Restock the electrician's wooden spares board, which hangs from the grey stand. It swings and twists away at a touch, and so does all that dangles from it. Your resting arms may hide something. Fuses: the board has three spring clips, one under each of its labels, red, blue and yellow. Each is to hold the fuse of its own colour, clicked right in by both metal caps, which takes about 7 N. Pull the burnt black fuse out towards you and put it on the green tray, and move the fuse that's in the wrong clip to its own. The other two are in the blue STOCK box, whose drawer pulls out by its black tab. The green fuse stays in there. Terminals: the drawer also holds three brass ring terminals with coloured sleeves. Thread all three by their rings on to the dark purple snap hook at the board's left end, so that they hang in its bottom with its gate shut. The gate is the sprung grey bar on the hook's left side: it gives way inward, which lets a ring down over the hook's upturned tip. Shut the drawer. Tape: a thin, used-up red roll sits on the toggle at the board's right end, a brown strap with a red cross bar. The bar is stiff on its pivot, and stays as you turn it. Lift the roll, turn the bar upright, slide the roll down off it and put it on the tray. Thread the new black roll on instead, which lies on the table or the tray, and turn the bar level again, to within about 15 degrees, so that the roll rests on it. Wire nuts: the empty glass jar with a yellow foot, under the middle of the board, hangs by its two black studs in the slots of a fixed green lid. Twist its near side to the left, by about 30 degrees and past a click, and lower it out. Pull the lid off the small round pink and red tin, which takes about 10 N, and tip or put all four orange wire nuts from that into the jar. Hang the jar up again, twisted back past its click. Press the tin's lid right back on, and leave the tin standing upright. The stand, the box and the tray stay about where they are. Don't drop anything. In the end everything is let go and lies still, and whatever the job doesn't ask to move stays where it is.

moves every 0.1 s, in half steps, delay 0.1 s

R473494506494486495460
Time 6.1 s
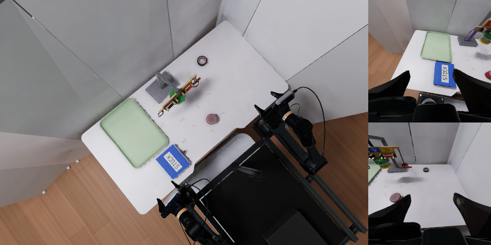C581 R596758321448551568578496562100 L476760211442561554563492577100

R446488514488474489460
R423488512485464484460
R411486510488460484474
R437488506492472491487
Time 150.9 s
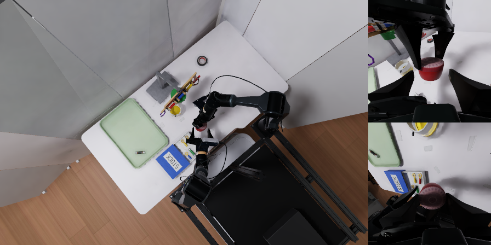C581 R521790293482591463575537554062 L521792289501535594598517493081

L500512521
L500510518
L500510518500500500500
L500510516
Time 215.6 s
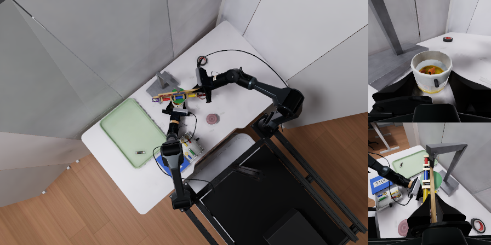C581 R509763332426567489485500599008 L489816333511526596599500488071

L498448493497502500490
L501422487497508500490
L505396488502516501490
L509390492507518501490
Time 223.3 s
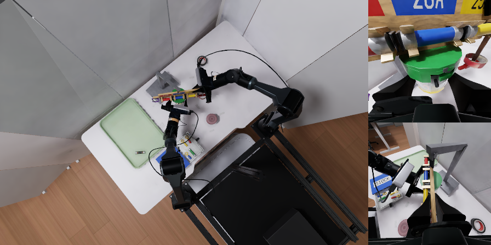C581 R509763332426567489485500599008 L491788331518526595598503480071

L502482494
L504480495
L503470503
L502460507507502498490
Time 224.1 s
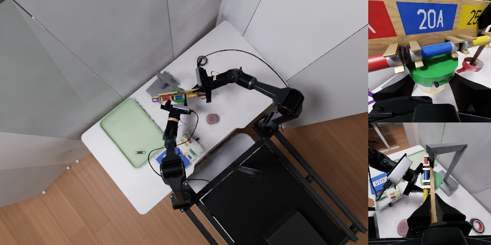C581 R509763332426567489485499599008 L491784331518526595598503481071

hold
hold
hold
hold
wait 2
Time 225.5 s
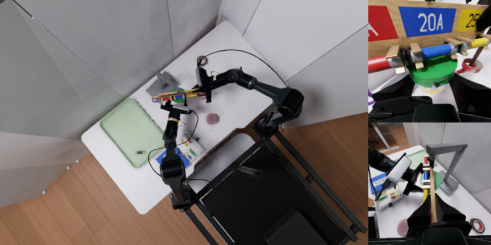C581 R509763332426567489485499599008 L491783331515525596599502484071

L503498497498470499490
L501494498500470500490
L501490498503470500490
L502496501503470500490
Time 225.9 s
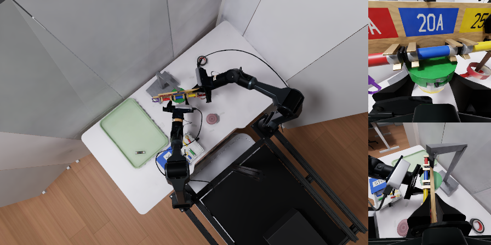C581 R509763332426567489485499599008 L491783331501525597600502499071

L500500506503470500490
L502498504503468500490
L502498504501466498490
L503500503500466500490
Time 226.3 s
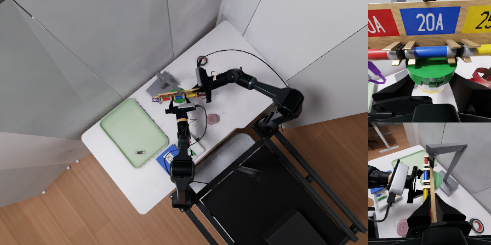C581 R509763332426567489484499599008 L491783331481524595598501520071

L502500501500466500490
L502500501499478502490
L504500501499490502490
L503500497498502496490
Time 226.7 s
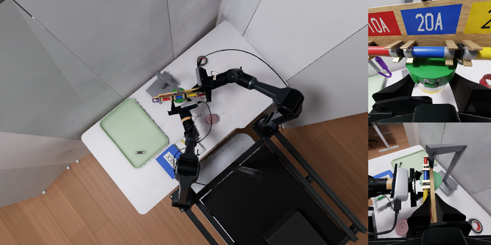C581 R509763333426567490484498599008 L490783331468524592594503533071

R500502497 L501500496498512496490
R500500497 L501502496498510496490
R500500497 L507502498498508499490
L507500501
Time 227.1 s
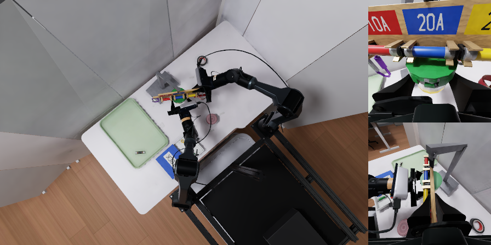C581 R509763332426567489485499599008 L490783331471523593595501530071

L506502500
L506502500
L506500500
L504502501
L504502501
L504500501
L506500500
L506502500
L504502501
L504502501
L506502500
L506500500
L504498498499502502525
L502494494499502502525
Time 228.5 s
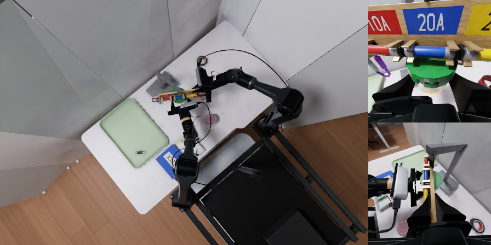C581 R509763332426567489485500599008 L490783331471523593595501530073

L507494483500502500520
R499500504507496501492 L514508472
R499500504509496502492 L522524445490504496500
R499500504507496501492 L530534423485504492500
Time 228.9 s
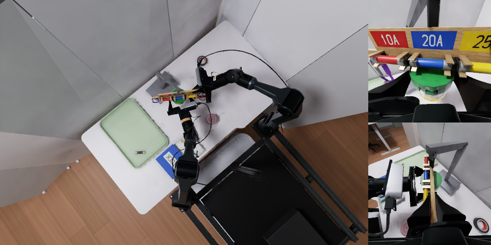C581 R509763331426567488486503599008 L491778329470518594595500530095

R500500506507496501492 L530536414484504491500
R500500506507496501492 L525548423473506482500
R500500506507496501492 L518562434463510473500
R500500506507496501492 L517574441455512466500
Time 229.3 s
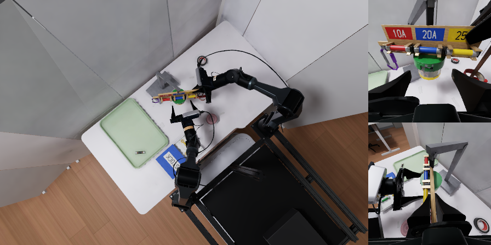C581 R509763331426566488487504599008 L495779318475526593596495527095

R500500506507496501492 L519582442451512462500
R500500506507496501492 L521580436449510464500
R499500504507496501492 L524576430448510465500
R500500503506498500492 L522574421447508467500
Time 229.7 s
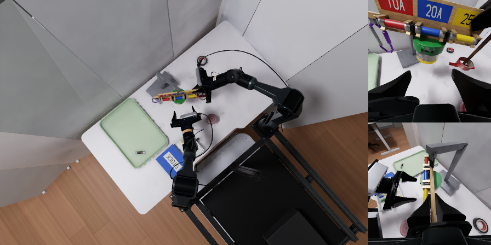C581 R509763332426566488486502599008 L498786311487547587595481525095

L517572414445506468500
L516570405444504470500
L517566398446502471500
L517562390444502473500
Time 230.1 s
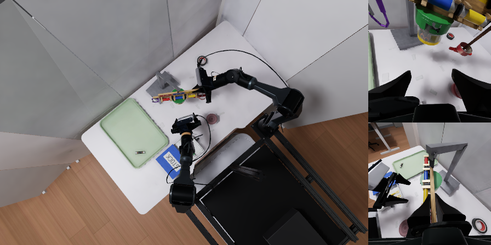C581 R509763332426566488486502599008 L500790303497564577592472528095

L516560384441500473500
L512550410455502482500
L511546406455500482500
L510542397454498483500
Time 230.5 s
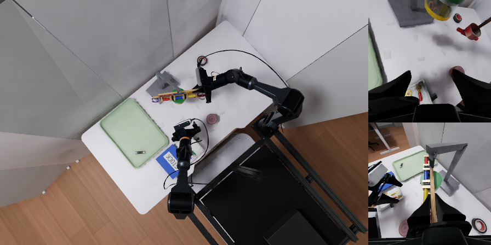C581 R509763332426566489486501599008 L502794290506579561588467534095

L509540404455498485500
L520544414451498486500
L529548424445498487500
R496498510499486502492 L531548434440494490500
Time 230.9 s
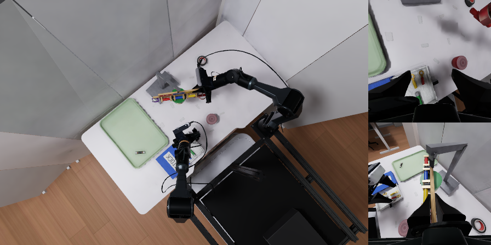C581 R509763332426567489486501599008 L503797281510587548585467542095

R494498519499476502492 L530548441440492495500
R494498519499478502492 L521540449452494498500
R494498519496476502492 L514540451452490503500
R493498517496474502492 L508538454452488506500
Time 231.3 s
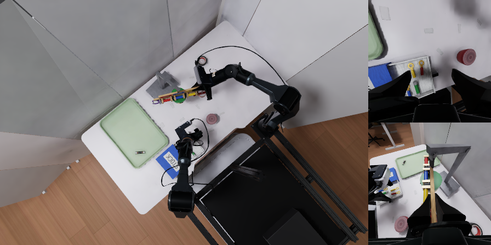C581 R509763335428567481473499596008 L507801278511596527581475554095

R493498517496480502492 L506534457458488508500
R494500516497482500492 L498532456461488511500
R495502514497482500492 L494528458464488514500
R496502520498480499492 L492528458461486517500
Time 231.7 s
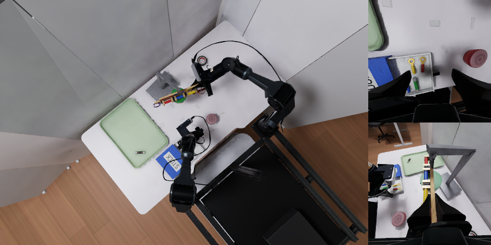C581 R508763336431567472462499592008 L508803277506599515578485561095

R495502517498486499492 L492524458467490514500
R496500510497494500492 L492520458474494509500
R496498502 L493516459480498504500
L495514464483500501500
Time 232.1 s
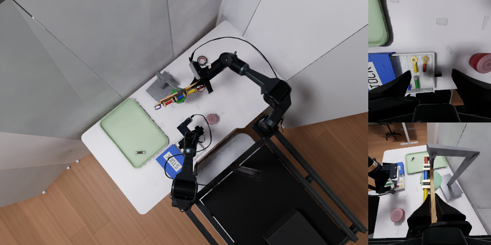C581 R507763338434567467454499589008 L508805276501600508574494566095

R497498503 L495514464483500501500
R497498503 L495514464482500503500
R497498503 L495514464482500503500
R497498503 L495514464485500502500
R497498503 L495514464485500502500
R497498503 L495514464483500501500
R497498503 L493514462482500503500
R497500503 L493514462482500503500
R497498503 L495514464482500503500
L495514464485500502500
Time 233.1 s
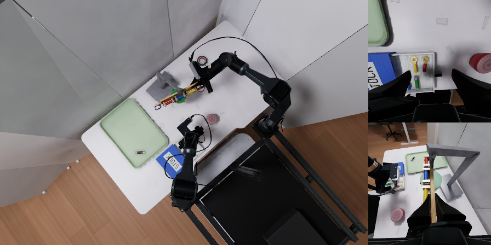C581 R507763338434567466454500589008 L508805276501600508574494566095

L495514464485500502500
L495514464483500501500
L493514462482500503500
R507488504498504506518 L493516462483502501460
R517474505496504507518 L493516462485504502460
R530452508494508513513 L495518464486506501460
R542432516494512519500 L493518462484506500460
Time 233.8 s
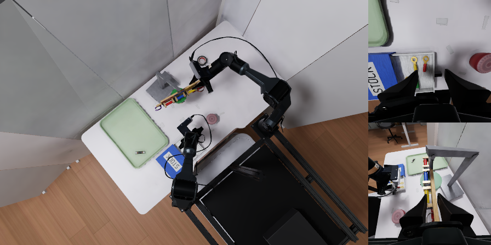C581 R508762338432565466456501590024 L508805276501600508575494566054

R544440501497524516500 L493518462486506501473
R541458483498536509500 L493520462487506499490
R539494470505542497500 L495520464487506499500
R536518468511546488500 L495518464487506499500
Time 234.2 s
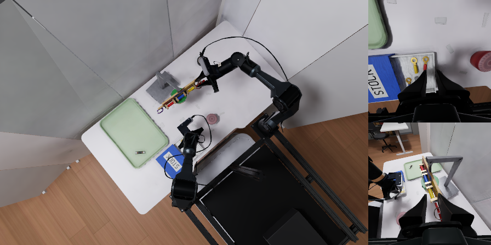C581 R515754337424560477472502596024 L507805276502600509578493562021

R534530464513544485500 L495516464487504499500
R533532465513544485500 L495518464486504498500
R532530467515546486500 L495518464486504498500
R530526465513546488500 L495518464486506498500
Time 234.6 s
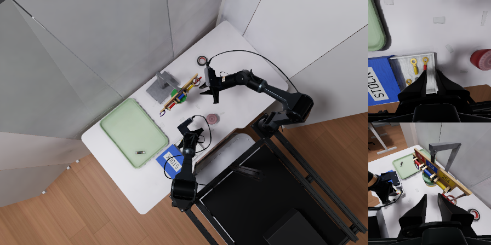C581 R519760330427568495493499600024 L507806276503599510579492560021

R523524467513544498500 L495518461487506499500
R518520470512542505500 L495520461489506498500
R497512492510530522500 L496518462489504498500
R482502511509518532500 L496518465487504499500
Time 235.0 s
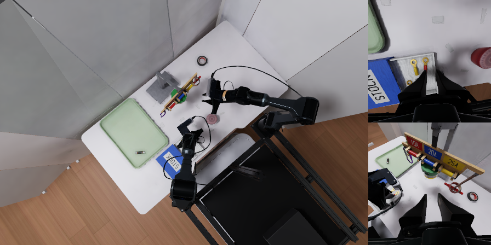C581 R522767323432571518519494598024 L507806276504599511581490557021

R473492519509508535500 L496516465486504498500
R480488514507502525500 L495516464486502498500
R482494511507500525500 L495518464486504498500
R485498511506500527500 L496518462487504499500
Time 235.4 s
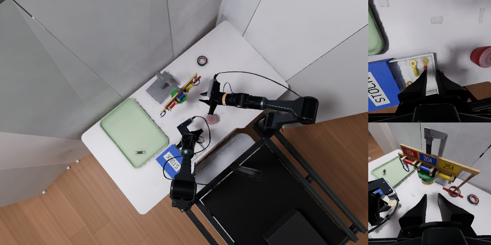C581 R519766325424560523525495597024 L507806276505599512582489556021

R489498509506500521500 L496518462487504499500
R490496505506500529500 L498518463487504499500
R487492502504500541500 L498516463486504498500
R492486501504500535500 L498516463486502498500
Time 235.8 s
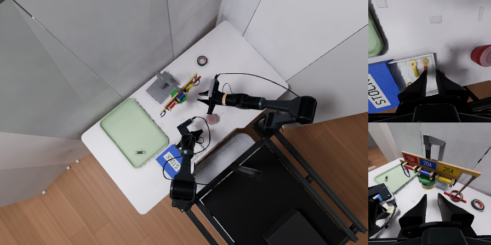C581 R516768326415547523525498597024 L507807276506599513584488553021

R493478499502498525500 L496516462486502498500
R497478497504498514500 L496516462484500500500
R500488500505498507500 L498516463484500500500
R503494500505498504500 L498516463484500500500
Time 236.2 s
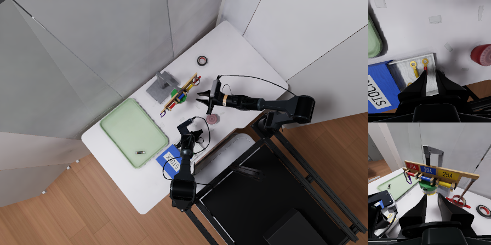C581 R514765326410538523525502597024 L507807276506599513584488553021

R504496498506498502500 L498516463484500500500
R503496500 L498514463484500500500
R503496500 L498514463484500500500
R503496500 L498516463484500500500
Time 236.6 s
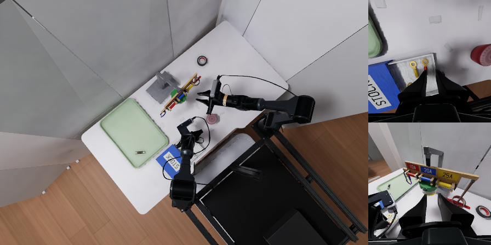C581 R514765326410538523525501597024 L507807276506599513584488553021

R503496500 L498514463484500500500
R504496501 L498514463484500500500
R504496501 L498516463484500500500
R504496498 L498516463484500500500
R504496498 L498514463486500501500
R503496500 L498514463486500501500
R503496500 L498516463484500500500
R503496500 L496522459483500501500
R503496500 L497528455482500500500
R503496500 L497532452480500501500
R503496500 L497536449479500500500
R503496500 L498534451479500500500
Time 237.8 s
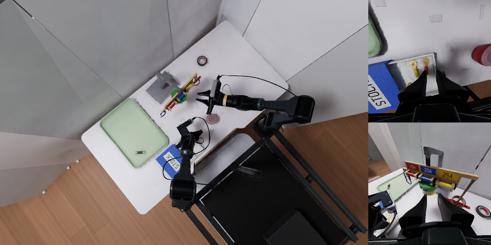C581 R514765326410538523525501597024 L507808275506599512584488553021

R503496500 L498534451479500500500
R504496501 L498534451479500500500
R504496501 L498532451479500500500
R504496498 L498528453482500500500
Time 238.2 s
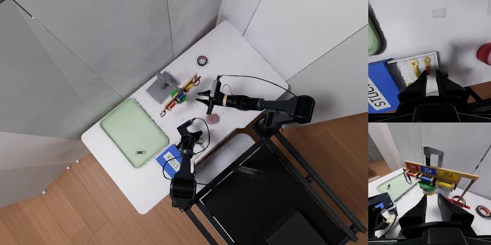C581 R514765326410538523525501597024 L507810274506599510584490553021

R504494498 L498524456482500500500
R504496498 L499522459482500500500
R503496500 L499522459482500500500
R503496500 L499520459482500500500
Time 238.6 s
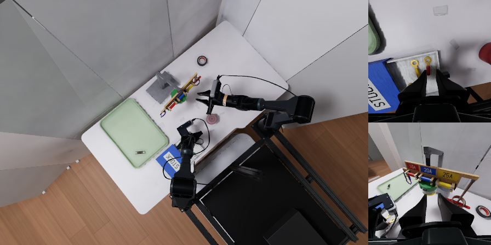C581 R514765326410538523525501597024 L506811273506599509584490554021

R504496501 L499518459483500498500
R504496501 L497518460484500500500
R504494498 L497518460483500501500
R504494498 L497518460483500501500
R504496498 L497520458482500500500
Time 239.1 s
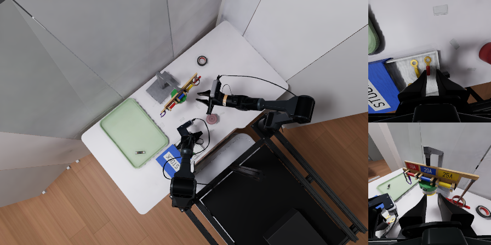C581 R514765326410538523525501597024 L507811274506599509584490553021

R504496501 L496520459482500500500
R504496501 L497518460483500501500
R503494500 L499518459483500501500
R504494498 L500500500500500500500
R504496498
R504496498 L498502493
R503494500 L500506482492500501500
R503494500 L498508475489500501500
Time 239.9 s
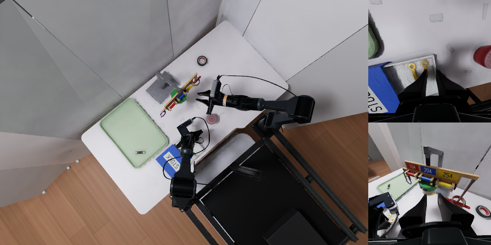C581 R514765326410538523525501597024 L507810276507599514584487553021

R504494501 L498508475489500501500
R503494500 L498510475489500501500
R503496500 L498510475489500501500
R503494500 L498510475489500501500
R503494500 L498510475489500501500
R504496498 L497510473489500501500
R503494500 L498508475489500501500
R503494500 L498508477490500499500
R504494501 L499500489493500499500
R503496500 L501484508497500500500
R503496500 L503476518500500500500
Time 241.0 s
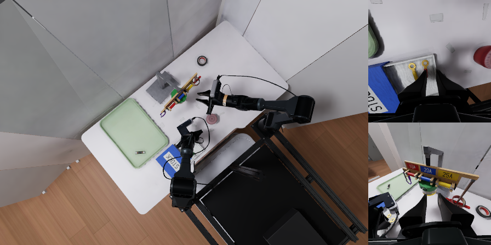C581 R514766326410538523525501597024 L507809277507599514584487553021

R503494500 L502482510
R503494500 L498494496
R504494498 L498500487
R504494498 L499502486
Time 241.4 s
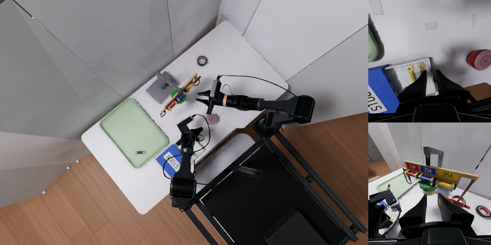C581 R514766326410538523525501597024 L507807280507599515583486554021

R503496500 L498502487
R504496501 L498502487
R504494501 L498502487
R503494500 L498502487
R504494498 L498502487
R504494498 L498502490
R503494500 L500502494
R503496500
R503494500
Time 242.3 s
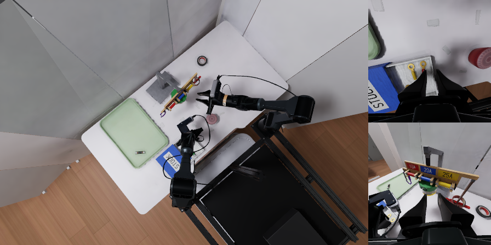C581 R514766326410538523525501597024 L507807278507599513583487554021

R503494500
R504494498 L498512475488500508500
R503494500 L496520456475500513500
R503494500 L497522455475498513500
R503494500 L499530465481500510500
